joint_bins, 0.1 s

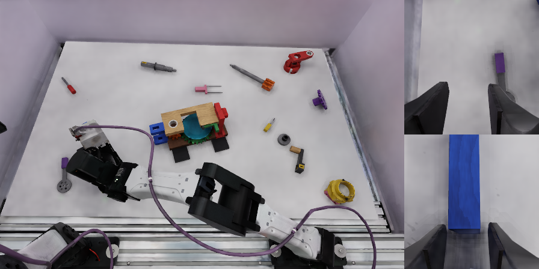R joints 73 148 116 -2 33 21, 271 292 27, 72 50 -48, 56 -83 -2, 30. L joints 42 68 73 -57 25 28, 248 454 246, 70 7 -71, 10 -100 0, 30. Camera -2 3 704, 46 -3 -89, 0 -100 3

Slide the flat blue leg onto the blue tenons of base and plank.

128 128 128 128 127 128 0 128 128 128 128 128 128 87
